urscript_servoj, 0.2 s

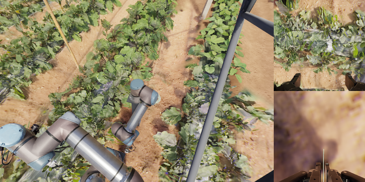R joints 160 36 73 -201 -96 7, 8 41 91, 11 0 -99, -89 44 -10, 11. L joints 73 -127 113 -102 -82 -16, 366 362 1214, 46 -1 -89, -1 100 -1, 88. Camera -215 348 1941, 17 -52 -83, -95 -32 0
servoj([2.8011, 0.6213, 1.2823, -3.5055, -1.6727, 0.1305]) # right
rq_move(222) # right
servoj([1.2706, -2.2085, 1.9646, -1.7718, -1.4378, -0.2777]) # left
rq_move(0) # left

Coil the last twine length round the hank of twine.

servoj([2.8010, 0.6238, 1.2781, -3.5045, -1.6739, 0.1305]) # right
rq_move(254) # right
